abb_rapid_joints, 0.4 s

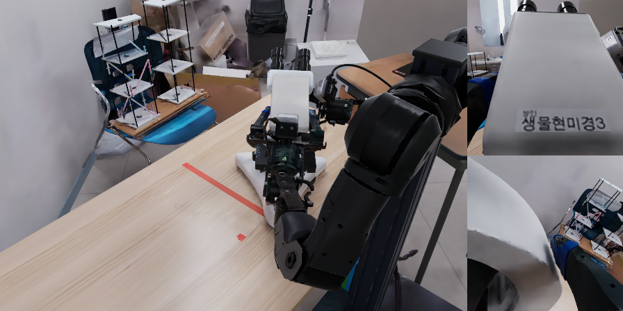R joints 15 60 -55 103 31 -28 14, 353 -141 246, 93 36 -7, 35 -83 44, 34. L joints -9 -29 45 93 -23 -16 -33, 284 -41 302, 50 -78 37, -85 -53 1, 84. Camera -135 617 768, 53 -59 -61, -75 -66 0
T_ROB_R: MoveAbsJ [14.7,60.3,-55.0,102.6,30.8,-28.2,13.5], vmax, fine, tool0;
T_ROB_R: g_MoveTo 34.3;
T_ROB_L: MoveAbsJ [-9.0,-28.9,45.0,93.3,-23.0,-16.1,-32.6], vmax, fine, tool0;
T_ROB_L: g_MoveTo 84.4;

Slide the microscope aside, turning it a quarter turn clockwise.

T_ROB_R: MoveAbsJ [13.4,60.5,-55.0,104.0,30.0,-30.7,12.8], vmax, fine, tool0;
T_ROB_R: g_MoveTo 17.9;
T_ROB_L: MoveAbsJ [-10.5,-30.0,45.7,93.0,-24.5,-18.4,-32.2], vmax, fine, tool0;
T_ROB_L: g_MoveTo 70.6;
